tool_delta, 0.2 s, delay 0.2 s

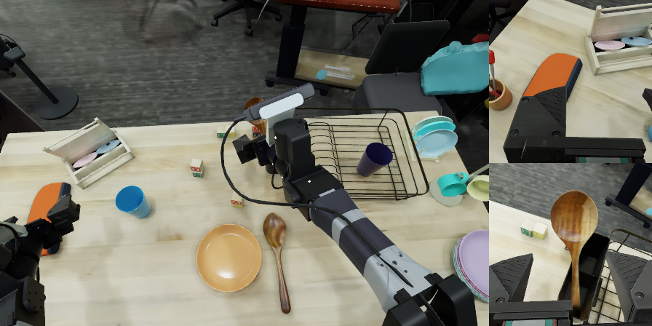R 47 567 400, -26 46 85, 92 -16 37, 91. L -455 563 186, -42 46 79, 88 0 47, 93. Camera 777, 0 88 47, 100 0 0

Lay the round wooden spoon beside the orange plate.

R516503508501506499501 L500500500500500500500
